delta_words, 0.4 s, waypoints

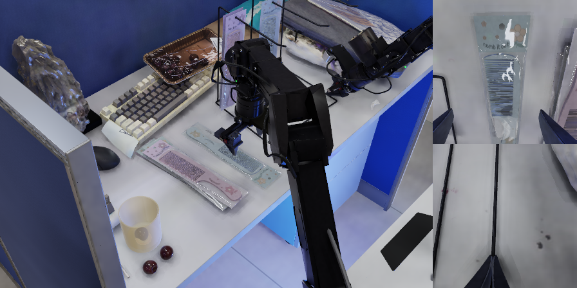R 310 831 1057, -50 78 37, 75 17 64, 4. L 70 773 810, -1 100 5, -69 3 -72, 87. Camera 843, 0 70 72, 100 0 0

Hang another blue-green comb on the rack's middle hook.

R right 0 tipaway 0 close 4 L right 1 down 3 near 8 tipnear 3 cw 2 tipleft 1 open 1
